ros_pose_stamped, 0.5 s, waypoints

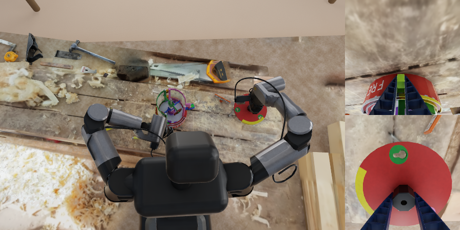R 387 -437 85, 0 -6 -100, 100 -6 0, 37. L 304 56 35, 23 -11 -97, 41 91 0, 12. Camera -14 33 1271, 30 -2 -95, -5 -100 1
right_pose: {position: {x: 0.3874, y: -0.4372, z: 0.0854}, orientation: {x: 0.728, y: 0.685, z: -0.019, w: 0.020}}
right_gripper: {position: 0.0365}
left_pose: {position: {x: 0.3042, y: 0.0557, z: 0.0354}, orientation: {x: 0.210, y: 0.969, z: -0.028, w: 0.127}}
left_gripper: {position: 0.0119}

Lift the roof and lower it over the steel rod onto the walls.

right_pose: {position: {x: 0.3304, y: -0.2886, z: 0.0978}, orientation: {x: 0.858, y: 0.514, z: -0.025, w: 0.015}}
right_gripper: {position: 0.0000}
left_pose: {position: {x: 0.3042, y: 0.0557, z: 0.0357}, orientation: {x: 0.210, y: 0.969, z: -0.028, w: 0.127}}
left_gripper: {position: 0.0000}
